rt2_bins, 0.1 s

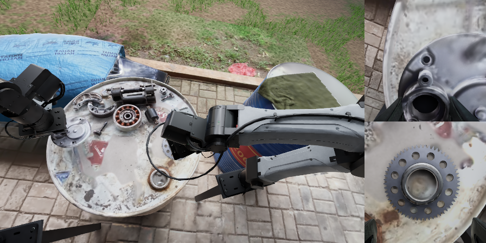R 154 -172 102, 35 7 -94, 21 -98 1, 80. L 281 217 91, 18 7 -98, 8 -100 -5, 40. Camera -30 -51 613, 44 -23 -87, -25 -96 12

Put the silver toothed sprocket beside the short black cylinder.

0 130 128 124 128 128 128 46 135 130 125 128 128 130 255
